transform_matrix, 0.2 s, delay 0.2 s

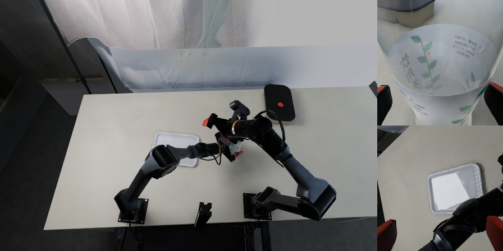R 233 -82 340, 44 47 -76, -22 -77 -60, 100. L 288 -215 79, 36 -83 -42, -92 -39 -2, 100. Camera -154 34 1020, 51 -1 -86, -3 -100 0
right matrix: 0.871 -0.219 0.439 0.233 -0.431 -0.768 0.473 -0.082 0.234 -0.601 -0.764 0.340; gripper: 0.100
left matrix: 0.147 -0.920 0.365 0.288 -0.391 -0.392 -0.833 -0.215 0.909 -0.020 -0.417 0.079; gripper: 0.100

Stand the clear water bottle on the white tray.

right matrix: 0.872 -0.219 0.438 0.233 -0.431 -0.768 0.473 -0.082 0.233 -0.601 -0.764 0.340
left matrix: 0.174 -0.916 0.361 0.287 -0.404 -0.400 -0.822 -0.215 0.898 -0.003 -0.440 0.071
